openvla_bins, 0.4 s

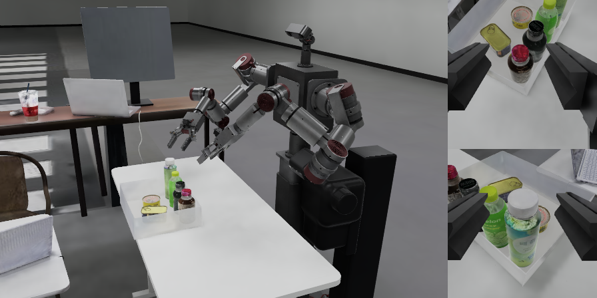R -205 -8 1857, -40 72 -57, -89 -16 42, 56. L -64 33 1538, -56 51 65, 62 -26 74, 46. Camera 853, 0 -94 -34

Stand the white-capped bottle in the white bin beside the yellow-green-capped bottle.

140 104 142 132 132 126 180 128 128 128 128 128 128 149
